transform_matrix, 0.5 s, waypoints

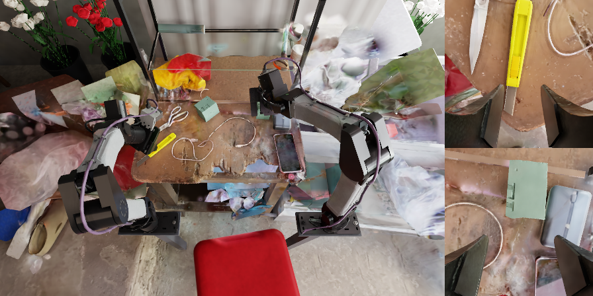R 412 -112 115, 69 6 -72, 11 -99 2, 82. L 273 326 83, 47 -31 -83, -57 -82 -2, 45. Camera -164 37 855, 48 2 -88, 1 -100 -2
right matrix: 0.716 0.111 0.689 0.412 0.096 -0.994 0.061 -0.112 0.692 0.022 -0.722 0.115; gripper: 0.082
left matrix: 0.674 -0.570 0.470 0.273 -0.480 -0.822 -0.308 0.326 0.562 -0.018 -0.827 0.083; gripper: 0.045

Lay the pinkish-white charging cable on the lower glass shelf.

right matrix: 0.459 0.104 0.882 0.385 0.056 -0.995 0.088 -0.090 0.887 0.009 -0.462 0.061; gripper: 0.083
left matrix: 0.671 -0.289 0.682 0.278 -0.235 -0.956 -0.174 0.302 0.703 -0.044 -0.710 0.078; gripper: 0.046
